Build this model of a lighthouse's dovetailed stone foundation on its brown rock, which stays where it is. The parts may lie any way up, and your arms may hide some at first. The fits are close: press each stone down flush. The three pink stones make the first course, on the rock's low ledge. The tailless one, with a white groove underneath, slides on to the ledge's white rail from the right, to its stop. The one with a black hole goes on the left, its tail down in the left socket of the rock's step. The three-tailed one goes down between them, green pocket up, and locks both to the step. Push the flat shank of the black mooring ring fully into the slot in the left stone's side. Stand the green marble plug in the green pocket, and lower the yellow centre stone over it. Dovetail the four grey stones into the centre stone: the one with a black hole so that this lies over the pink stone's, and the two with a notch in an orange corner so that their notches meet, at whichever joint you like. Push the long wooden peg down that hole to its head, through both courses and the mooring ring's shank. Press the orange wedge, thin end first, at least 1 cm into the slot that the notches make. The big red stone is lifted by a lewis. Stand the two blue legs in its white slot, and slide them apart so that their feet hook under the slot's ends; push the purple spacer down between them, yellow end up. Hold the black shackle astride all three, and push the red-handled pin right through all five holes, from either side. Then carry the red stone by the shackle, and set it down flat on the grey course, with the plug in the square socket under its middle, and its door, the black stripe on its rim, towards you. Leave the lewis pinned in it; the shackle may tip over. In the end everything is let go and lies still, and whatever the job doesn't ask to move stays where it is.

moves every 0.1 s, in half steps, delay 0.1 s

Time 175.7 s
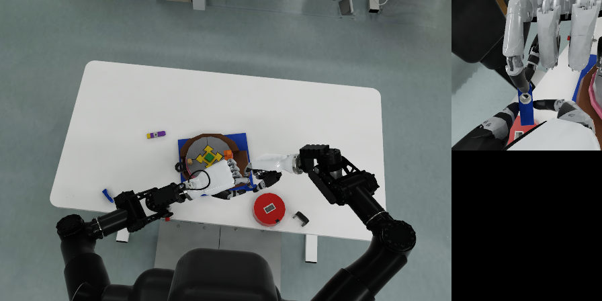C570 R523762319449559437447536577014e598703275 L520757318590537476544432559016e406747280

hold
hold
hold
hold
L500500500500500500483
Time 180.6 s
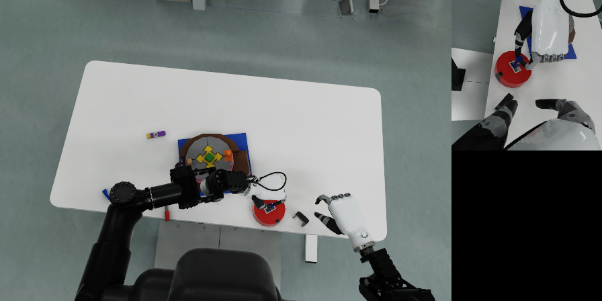C570 R570759305438572531508466594021e612688222 L541782310530581450586500551008e441730300

L498512498
Le504492502
Le504490504
L500498504
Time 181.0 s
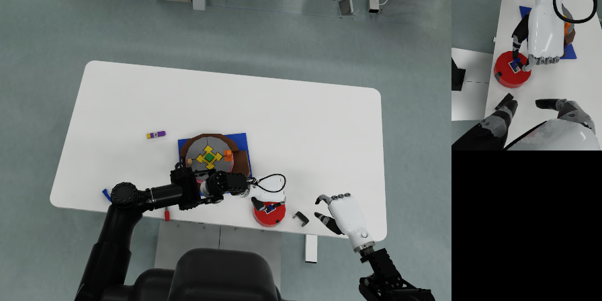C570 R570759305438572531508466594021e612688222 L541785309530581449586501551008e442730300

L500498504
L500498504
hold
hold
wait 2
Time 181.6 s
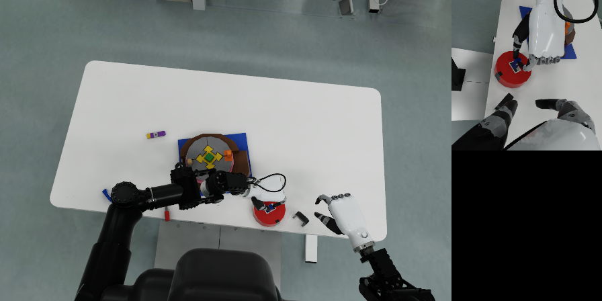C570 R570759305438572531508466594021e612688222 L541785310529581450586501551008e442730300

hold
L502506500500502500495
L502514500
L498514494
L491512489
L489508489
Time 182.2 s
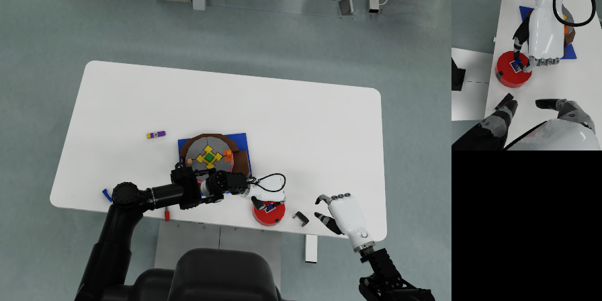C570 R570759305438572531508466594021e612688222 L541786310529581450586500551008e442730300

L487506489
L492502493e494492504
L496502494e500490504
hold
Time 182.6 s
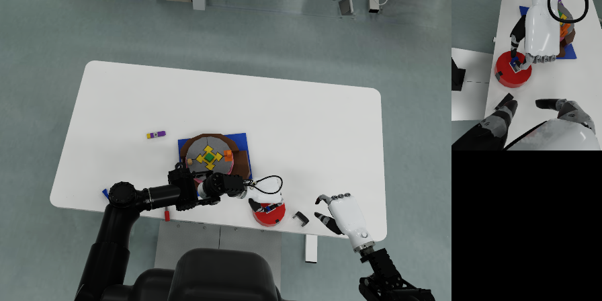C570 R570759305438572531508466594021e612688222 L539787309529581449586501551008e440730300

hold
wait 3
L500502498500502502520
L500502498500502502520
L502500498500500500513
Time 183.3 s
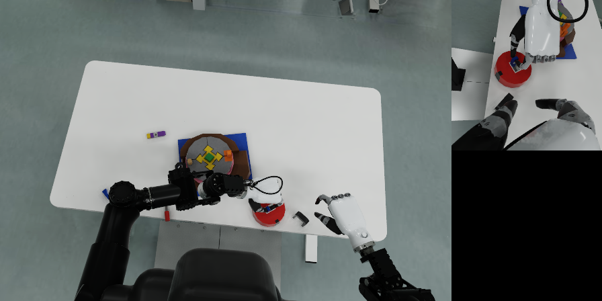C570 R570759305438572531508466594021e612688222 L539787309529581450586501550014e440729300

L500500498500500500505
hold
hold
hold
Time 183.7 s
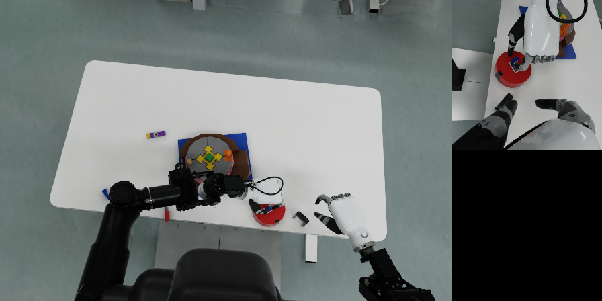C570 R570759305438572531508466594021e612688222 L539787308528582450587501550020e440729300

L496484506
L493468512
L461468516504498500500
L431478514508496501500
L397490518510492503500
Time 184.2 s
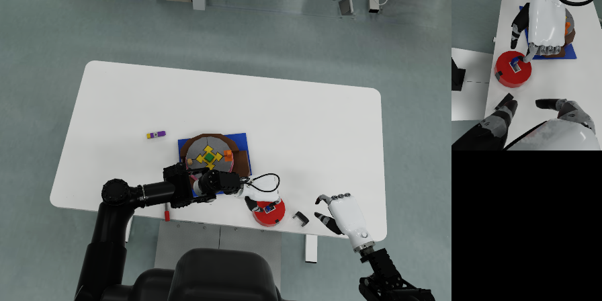C570 R570759305438572531508466594021e612688222 L534782310528582451586501550020e434726301

L379496518512492503500
L369502518512490505500
L367502516512490505500
L367502516510492505500e395458456
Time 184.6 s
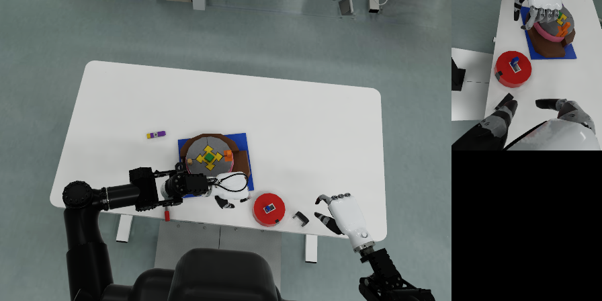C570 R570759305438572531508466594021e612688222 L511781313528587459584498555020e413722297

L369502516508492505500e403454450
L369500518510492507500
L369500514508492507500
L367500512506492508500
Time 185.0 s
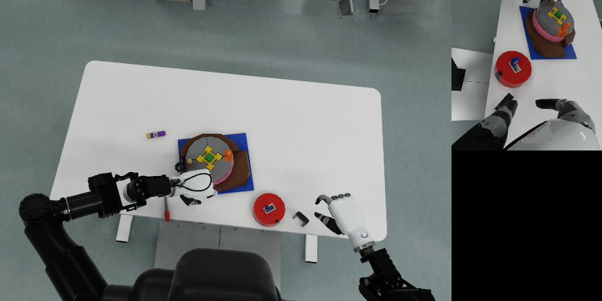C570 R570759305438572531508466594021e612688222 L488781315527590466582497557021e395715289

L367500514506492506500
L369502514506490506500
L367502514504490508500
L367502514504492508500
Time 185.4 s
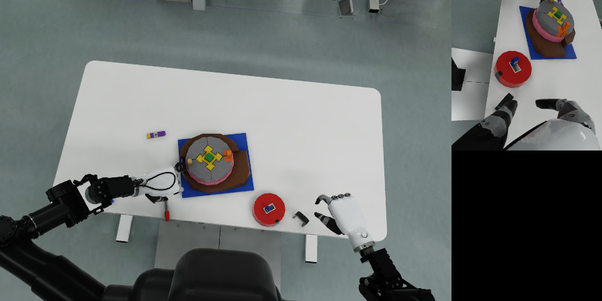C570 R570759305438572531508466594021e612688222 L458781318524593472579498561021e382706272

L367504514504492506500
L369512512502492506500
L369516512502490506500
L376522512500492506500
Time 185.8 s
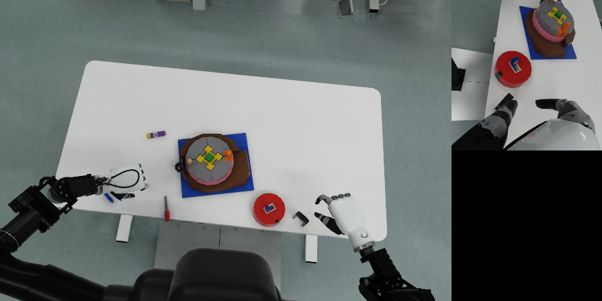C570 R570759305438572531508466594021e612688222 L432782320522594476577499564021e377702262

L382528509500492504500
L406526508500494502500
L424524503
L458526501500498502500
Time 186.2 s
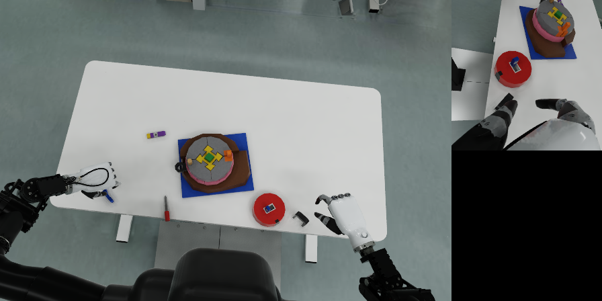C570 R570759305438572531508466594021e612688222 L412786322521595477574500568021e376702260

L478524505
L496524500
L502524494
L504512496
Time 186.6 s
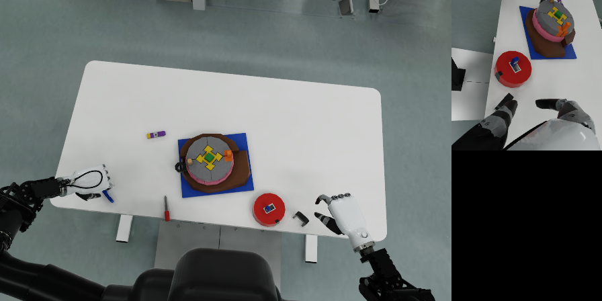C570 R570759305438572531508466594021e612688222 L406792322520595478573500568021e377703263

L502506498
hold
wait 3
L504512498500498500496
L506526494
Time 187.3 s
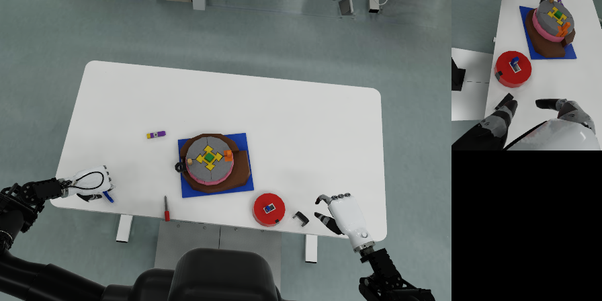C570 R570759305438572531508466594021e612688222 L406793322520595478573500568021e377703263

L507530490
L507528492
L506522496
L504518496
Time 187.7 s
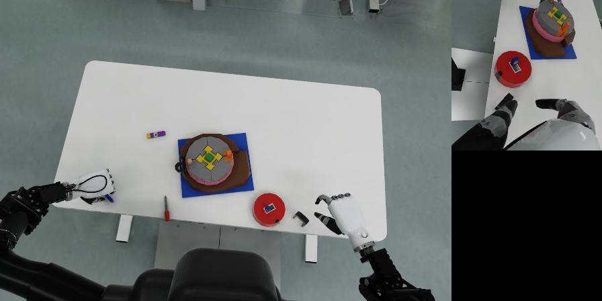C570 R570759305438572531508466594021e612688222 L407798321520595478572500569021e378705264

L502508498
hold
hold
hold
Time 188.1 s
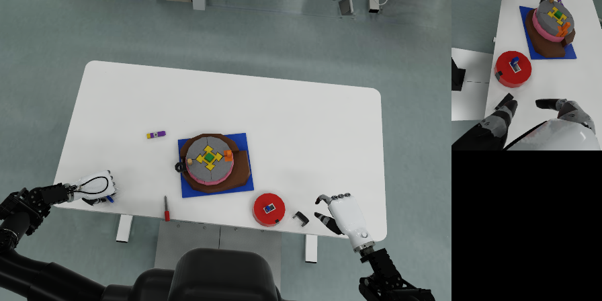C570 R570759305438572531508466594021e612688222 L407800320521595478573501569021e378706265

L500500500500500500481
L500500500500500500481
L500500500500500500494
L500500500500500500494
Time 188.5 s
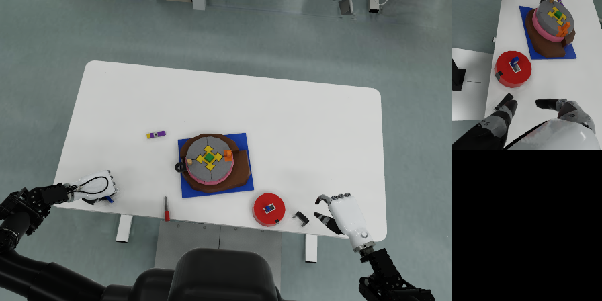C570 R570759305438572531508466594021e612688222 L407800320521595478573501569009e378706265

L500500500500500500494
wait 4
R484496501502492496500 L500482500
R468492502501486492500 L502464500
R444486505503474486500 L512440503500500496494
R428482506505466480500 L524424502500498492494
R406476508506456476500 L542408501497496488494
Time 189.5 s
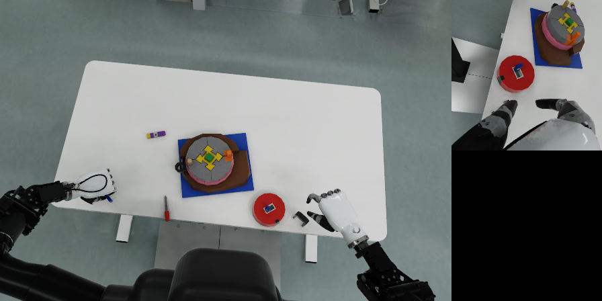C570 R562758305440577524492465593022e612689223 L409792319522594476572500569009e377702262

R388472509508446471500 L556398498497496484494
R382470509508444471500 L568394498497498482494
R380468509508444471500 L572394496495496482494
R384470507508446473500 L588408495491496477494
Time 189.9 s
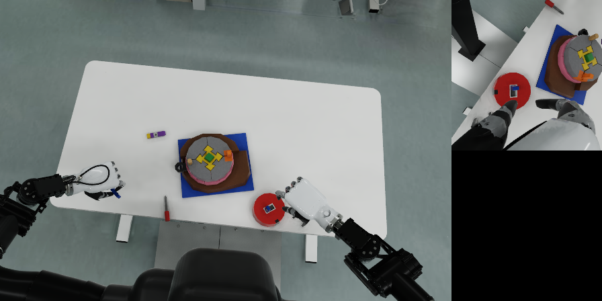C570 R541753307453588507452467581022e613692232 L422773318534590473569496572009e376696255

R392472507508448473500 L600424496488498471494
R412480505507458480500 L614458489484498469494
R426484503505466484500 L622480490482496467494
R450502501503478490500 L625496484476496465494
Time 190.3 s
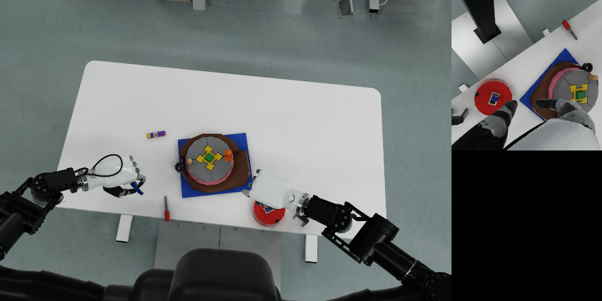C570 R522749308468595498424475560022e611694250 L443760317554577466564489576009e377695257

R466514500502488496500 L627502482474496464494
R482520499 L629504480470498464494
R490520497 L627504482468500464494
R496512498 L629504482466502464494
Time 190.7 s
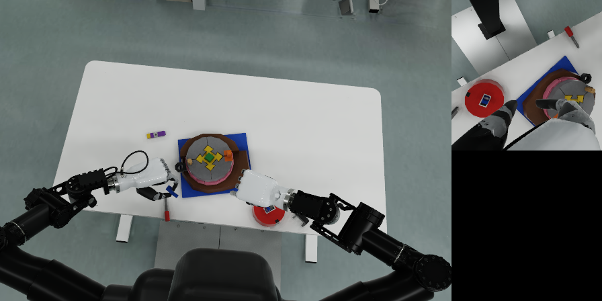C570 R516751308471596497419477554022e608694258 L469760314573552456557488581009e381701270

R498506498 L629504482466502464494
L625504482466502464494
L619504483466502466494
L599502484470504472494
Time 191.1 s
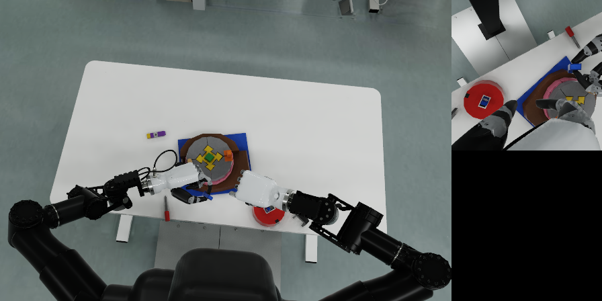C570 R516752308471596497419477554022e608695259 L495760312583520448554494584009e391714284

L581500485476504475494
L560500490483502481494
L546500491487502487494
L532498496491502491494
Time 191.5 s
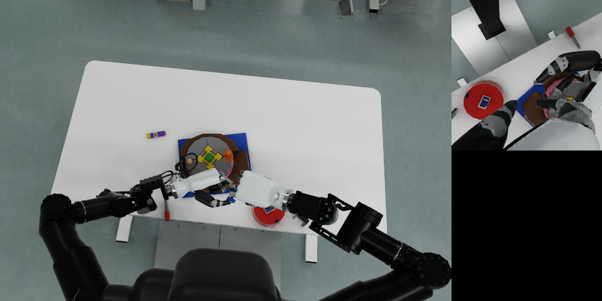C570 R516752308471596497419478554022e608695259 L508760310583500445555499583009e400726290

L526498496493502490494
L514498497496500494494e508522496
L504498498e500512494
hold
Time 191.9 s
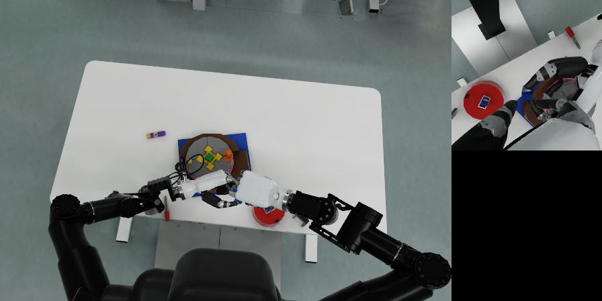C570 R516752308471596497419478554022e608695259 L514760309583493444556500583009e404730290

hold
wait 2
R496512498502498498500
R492524497
R490526493
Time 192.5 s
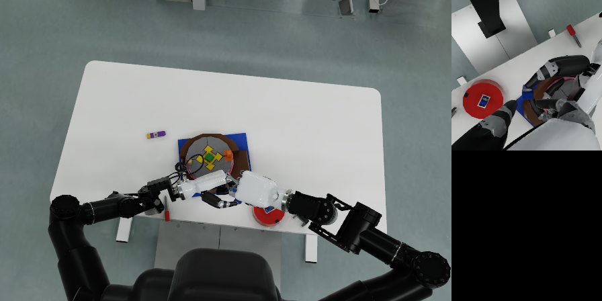C570 R516753308472596498419478553022e608695259 L513760309583492445556500583009e404731290

R492524495
R492520497
R494516496
R496508498
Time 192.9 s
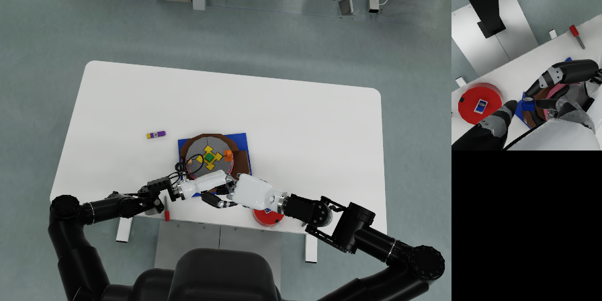C570 R514758308472596498418478553022e607697261 L513760309583492445556500583009e404731290

hold
hold
hold
R500500500502500500476
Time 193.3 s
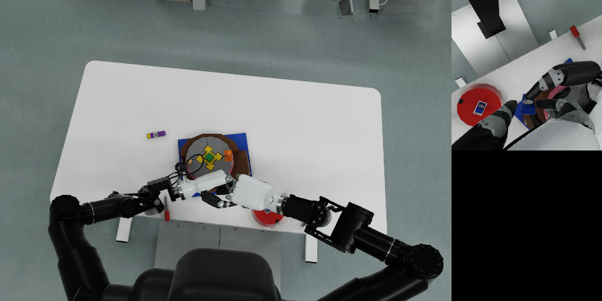C570 R514759307472596497418478553022e607697262 L513760309583492445556500583009e404731290

R500500500502500500476
R502500498500500500489
R502500498500500500489
R502500500500500500489
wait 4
L500502502500500500514
L500502502500500500514
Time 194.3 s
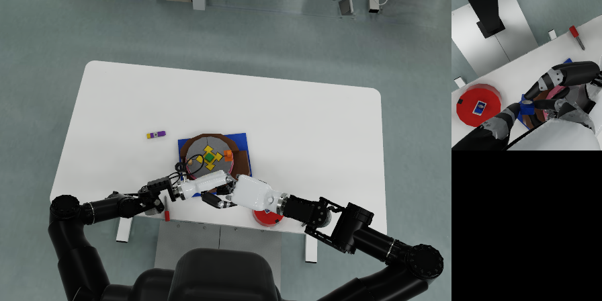C570 R514759307472596498418477553015e607697262 L514760309583492444556500583009e404731290

L500502502500500502508
hold
hold
hold
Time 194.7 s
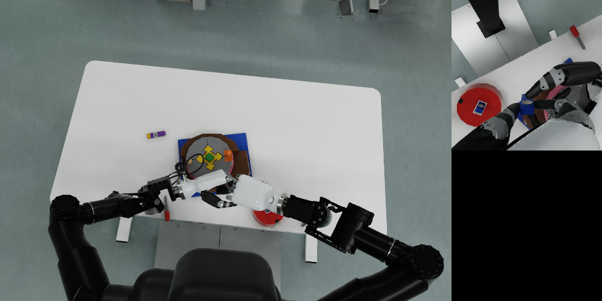C570 R514759307472596498418477553014e607697262 L513760310583492445556500583015e403730290

L486500507
L473502516
L447504523504494506500
L429502522509490511500
R514500501496508498490 L405498514515484519500e425456451
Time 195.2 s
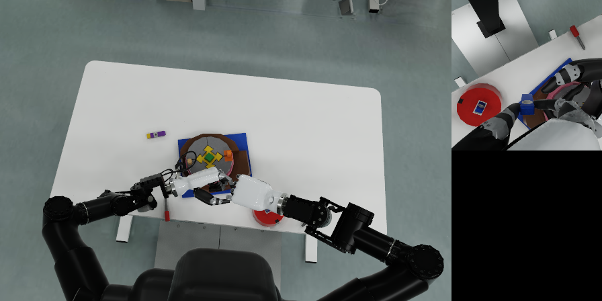C570 R514759307472596498418477553014e607697261 L506761312584495446554500584015e399727287

R530500502494516496490 L390496509522478527500e414442431
R554498505490528493490 L378496510524474529500
R571498508485536491490 L374496510524474531500
R585518511485542489490 L372498508522474531500
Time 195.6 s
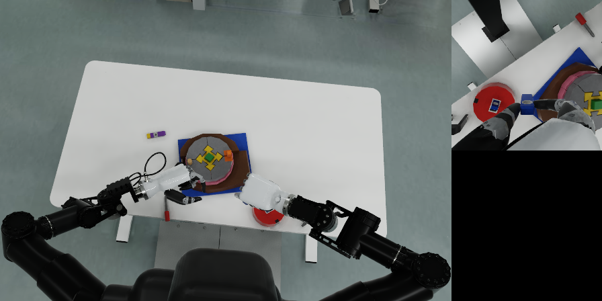C570 R522759308475597495427485566014e609696257 L484760313589519459542495590015e384715275

R593538512483546489490 L372494506524474531500
R568564504486534493490 L372496506524474531500
R544580501492520495490 L374496506522474531500
R524574499494512496490 L374498506522474531500
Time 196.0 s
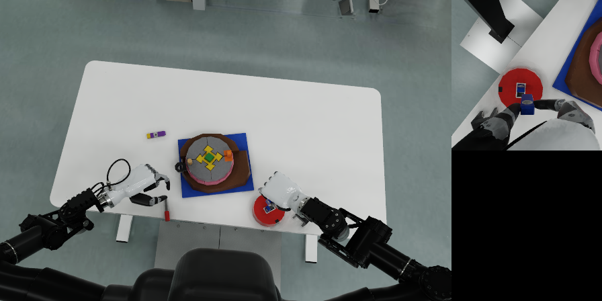C570 R538769310480598492447496584014e611696251 L459759314588544480528487595015e376700256

R514560497494508498490 L374496506524474531500
R506546498 L380498504522474531500
R502536498 L386498503520476527500
R500526498 L410498502515480521500
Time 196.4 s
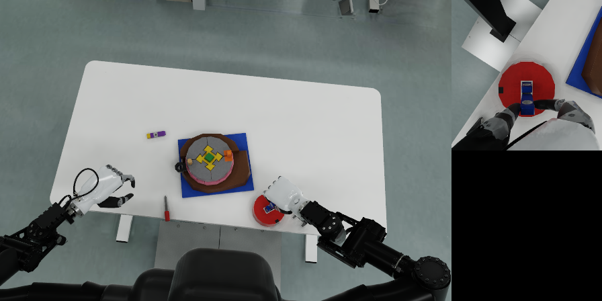C570 R541780311481598490451500587014e611700254 L435758315578563504516475595015e376689241

R498522498 L428500501511484519500
R498512498 L448498499509490513500
R498504498 L458498501507492510500
L470500500504494508500
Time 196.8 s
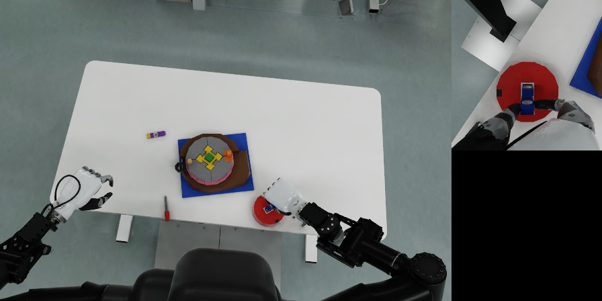C570 R541784310481598489451500587014e610701255 L421758316569571517510468594015e378685236

L476500500504494506500
L486502499
L494502500
hold
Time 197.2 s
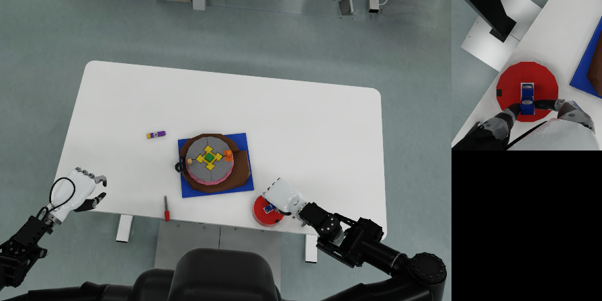C570 R541784310481598489451500587014e610701255 L418758316566572520508466594015e378684234

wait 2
R498510498498504498490
R498522498498506498490
R496524494
R498520498
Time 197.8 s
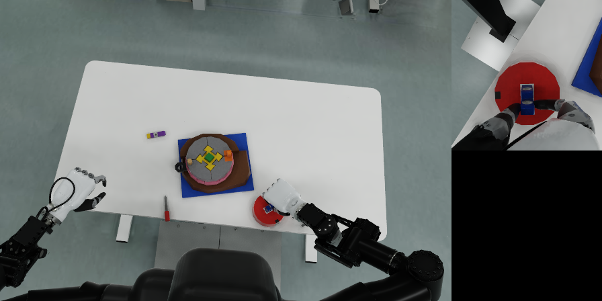C570 R541786310482598489453501588014e610703257 L417758316566572521508466594015e378684234

R500512498
R500504498
hold
hold
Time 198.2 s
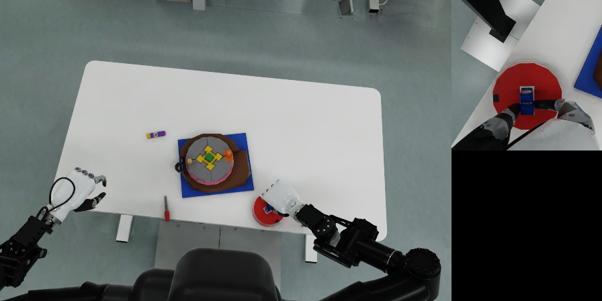C570 R541788310481598489453501588014e610704258 L417758316566572521508466594015e378684234

R502508500
R502518500500502498490
R508516503
R512506507
R510502507
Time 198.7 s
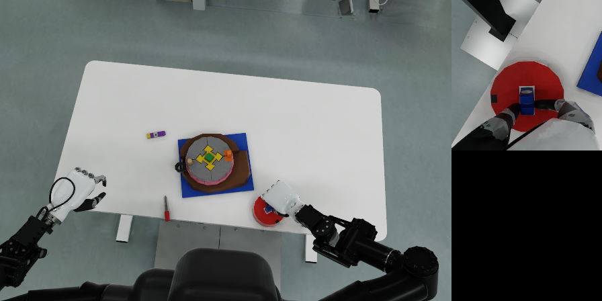C570 R541791310482598489454501589014e609705258 L417758316566572521508466594015e378684234

R508500505
R508500503
R508500503
R506500502
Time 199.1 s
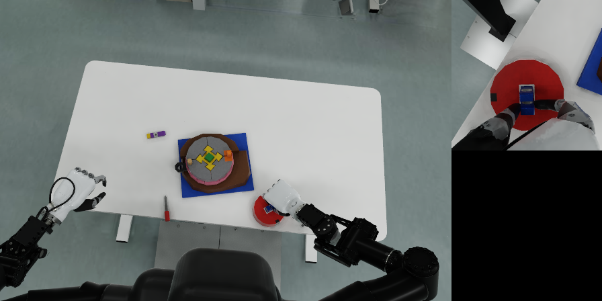C570 R542791311482598489453501589014e610705258 L417758316566572521508466594015e378684234

R504500502
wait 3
R502500500500502500521 L500500500500500500511
R502500500500502500521 L500500500500500500511
R498500498500500500513 L500500500500500500506
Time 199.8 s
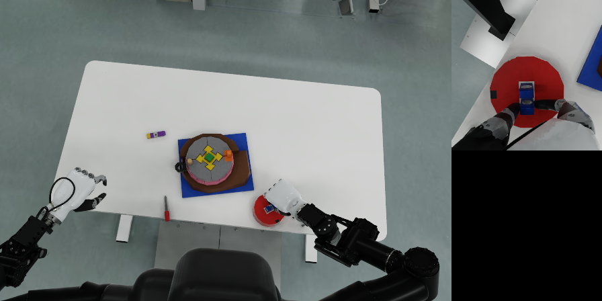C570 R543791311482598490454501589020e610705258 L417758316566572521508466594021e378684234

R496500498
hold
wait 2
R502486500 L505508514498498500500
R506470500 L510516529496496502500
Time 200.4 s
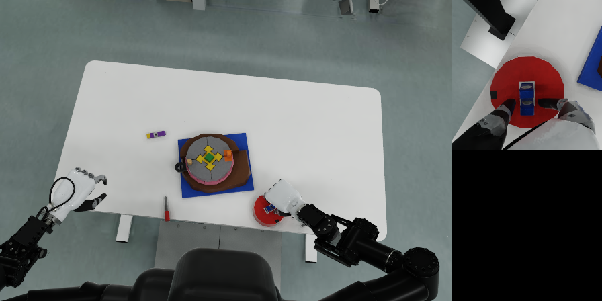C570 R543790311482598489454502589027e610704257 L417758316566573521507467594022e378684235

R522450501507510510500 L519524551492494502500
R538442498511518519500 L526532566488492503500
R565436488514528531500 L535542586486490505500
R583430483519538541500 L542548600486488505500
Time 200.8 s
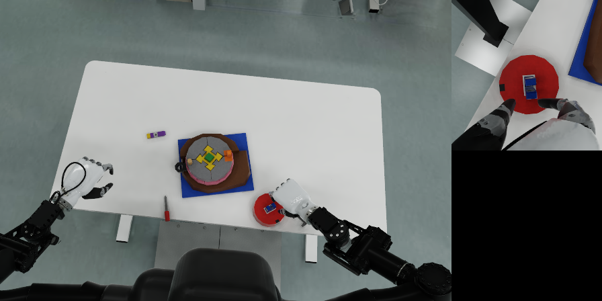C570 R546780310470595496461492592027e612699247 L420765328561577519502475597023e376691244

R591438478516540539500 L549548605486488505500
R585444479514538535500 L549550605484488505500
R569454484512530527500 L551548607484488505500
R555464487511524519500 L551548605484488505500
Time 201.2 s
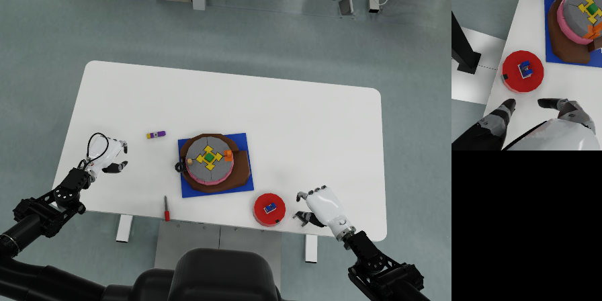C570 R561766307445582518491473596027e613691228 L426776349555582516491487599023e378704264

R539474490509518515500 L548546601486488503500
R532480492505512512500 L546544595486488505500
R524484495505508510500 L541538576488492505500
R520486497504508508500 L538528560492494502500
